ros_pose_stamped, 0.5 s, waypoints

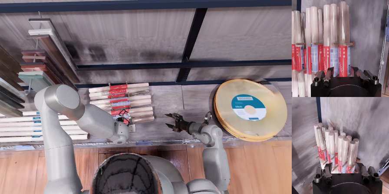R 400 -174 203, 46 63 -63, -76 -8 -64, 57. L 399 88 156, 41 5 -91, -91 -10 -41, 42. Camera 61 -30 1412, 37 -2 -93, -4 -100 1
right_pose: {position: {x: 0.3998, y: -0.1741, z: 0.2026}, orientation: {x: -0.736, y: 0.522, z: -0.005, w: 0.430}}
right_gripper: {position: 0.0573}
left_pose: {position: {x: 0.3992, y: 0.0883, z: 0.1557}, orientation: {x: -0.727, y: 0.654, z: -0.138, w: 0.156}}
left_gripper: {position: 0.0418}

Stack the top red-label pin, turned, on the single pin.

finished: true
